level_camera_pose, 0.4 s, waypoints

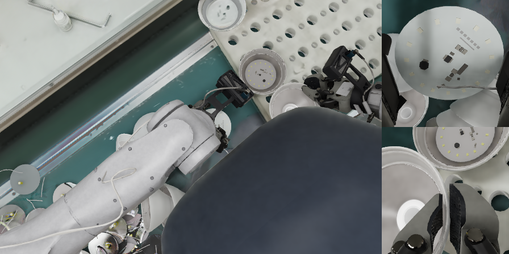R 264 892 237, -77 56 31, 54 30 78, 5. L 46 849 138, 24 95 22, 68 0 -73, 74. Camera 1049, 0 99 16, 100 0 0
R566723309423556531554530578005 L511712285524595522568500427074

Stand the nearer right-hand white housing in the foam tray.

R566723309423556531554530578000 L512712285524595522568500427064
